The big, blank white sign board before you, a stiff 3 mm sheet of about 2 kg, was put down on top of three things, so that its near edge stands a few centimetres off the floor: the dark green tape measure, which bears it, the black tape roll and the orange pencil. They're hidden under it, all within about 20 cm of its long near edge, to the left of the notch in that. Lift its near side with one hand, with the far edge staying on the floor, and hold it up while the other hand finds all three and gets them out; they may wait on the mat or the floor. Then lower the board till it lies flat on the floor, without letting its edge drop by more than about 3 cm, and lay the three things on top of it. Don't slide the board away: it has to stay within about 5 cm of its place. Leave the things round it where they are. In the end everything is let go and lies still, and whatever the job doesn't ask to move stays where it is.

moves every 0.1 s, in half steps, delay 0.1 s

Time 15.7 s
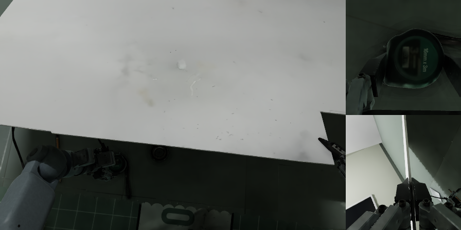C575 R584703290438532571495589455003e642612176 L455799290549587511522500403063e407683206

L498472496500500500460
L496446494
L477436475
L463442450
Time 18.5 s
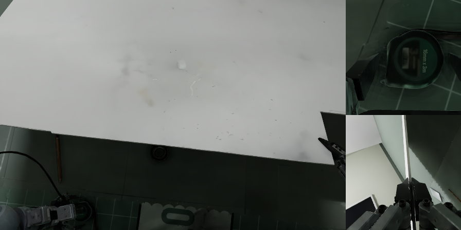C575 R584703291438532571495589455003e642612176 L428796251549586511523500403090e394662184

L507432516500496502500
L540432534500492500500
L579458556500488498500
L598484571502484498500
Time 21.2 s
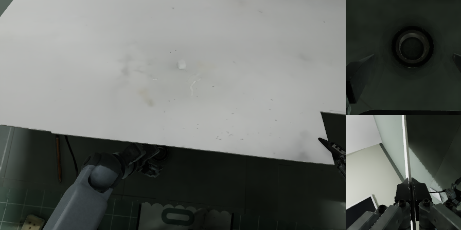C575 R584703291438532571495589455003e642612176 L488795298541587529557500418092e426693199

L512528509
L512522507
L506510504500500500460
L502502500500500500460
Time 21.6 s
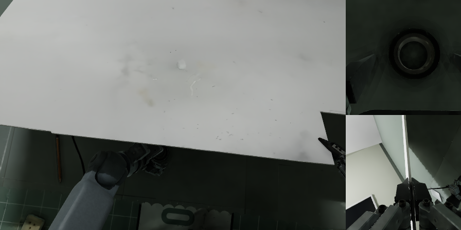C575 R584703290438532571495589455003e642612176 L489799299541587528557500418082e429695201

L502498502500500500460e510504497
L502498502500500500460e510504497
L504498500500500500460
L502500500500500500460
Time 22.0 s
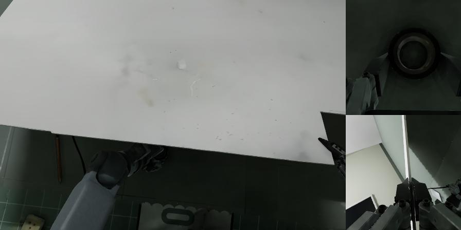C575 R584703290438532571495589455003e642612176 L489799299541587528557500418058e430695201

L502498500500500500460
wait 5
L496474494
L493448486
L472454451
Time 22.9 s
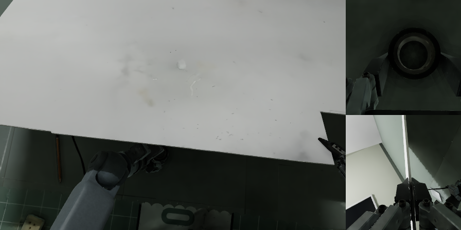C575 R584703290438532571495589455003e642612176 L488795297540587528557499418058e427693196

L456474414
L444494385
L444496385
L444498385
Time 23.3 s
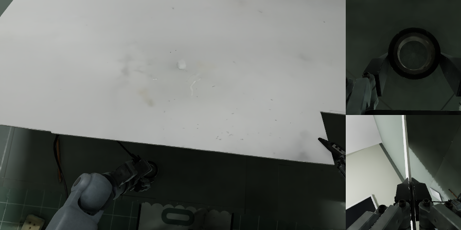C575 R584703290438532571495589455003e642612176 L478792278541587528557500418058e419684182

L442500383
L444500387
L445500391
L458516416
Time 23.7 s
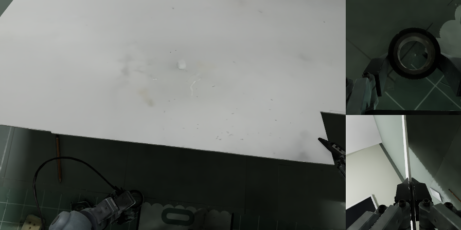C575 R584703290438532571495589455003e642612176 L467791255541587528557500418058e413672168

L469532436
L480540467
L487540483
L496524498
